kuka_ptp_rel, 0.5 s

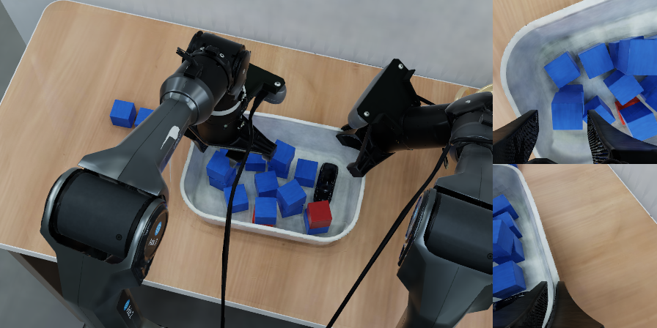R joints -10 111 -68 52 60 -105, 379 -51 68, 15 66 -73, 94 -33 -11, 10. L joints -10 95 -65 2 67 5, 293 120 92, -2 1 -100, -23 -97 -1, 45. Camera -115 -28 959, 41 11 -90, 26 -97 0

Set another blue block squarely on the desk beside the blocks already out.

R: GRIP(5.2)
L: PTP_REL {A1 0.06, A2 -0.03, A3 0.01, A4 0.00, A5 0.04, A6 0.08}
L: GRIP(45.5)
